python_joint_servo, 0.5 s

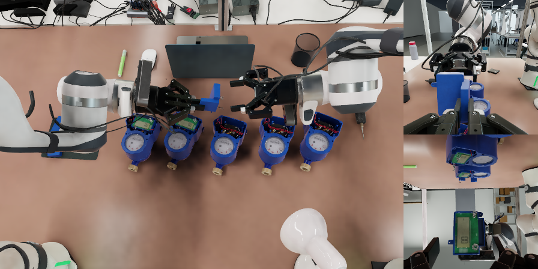R joints 8 14 26 -127 105 122 38, 438 -19 288, -3 98 -18, -100 -3 0, 74. L joints -35 4 4 -137 -108 119 142, 411 66 286, 2 -98 -20, -100 -2 1, 10. Camera 10 8 957, 42 7 -90, 5 -100 -5
right.servo_j([0.137, 0.236, 0.446, -2.215, 1.827, 2.136, 0.655])
right.gripper.move(0.074)
left.servo_j([-0.611, 0.076, 0.063, -2.391, -1.887, 2.083, 2.474])
left.gripper.move(0.010)

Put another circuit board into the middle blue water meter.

right.servo_j([0.140, 0.217, 0.441, -2.232, 1.835, 2.142, 0.658])
left.servo_j([-0.616, 0.085, 0.064, -2.384, -1.898, 2.083, 2.481])
left.gripper.move(0.000)
